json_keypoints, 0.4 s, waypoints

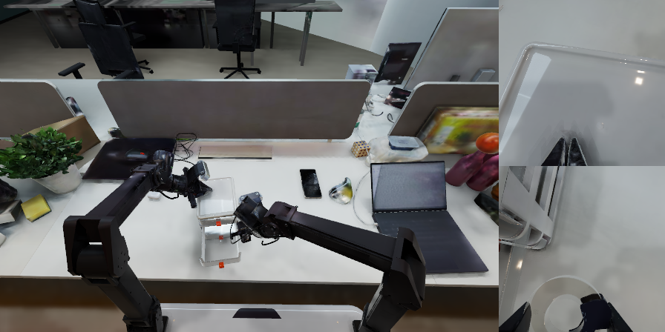R 262 17 140, 46 17 -87, 34 -94 -1, 52. L 389 182 168, 28 -74 -61, -94 -35 -1, 0. Camera -95 22 819, 68 2 -73, 2 -100 -1
{"right": {"points": [207.3, -3.3, 245.1, 250.0, 50.8, 140.6, 274.3, -16.5, 140.2]}, "left": {"points": [354.6, 269.9, 241.7, 379.3, 178.1, 167.8, 398.1, 185.1, 168.0]}}

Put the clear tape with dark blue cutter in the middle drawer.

{"right": {"points": [167.5, 124.8, 236.8, 219.9, 166.8, 131.8, 231.2, 100.4, 132.5]}, "left": {"points": [353.9, 270.6, 234.5, 376.7, 180.9, 157.4, 395.4, 188.1, 157.1]}}
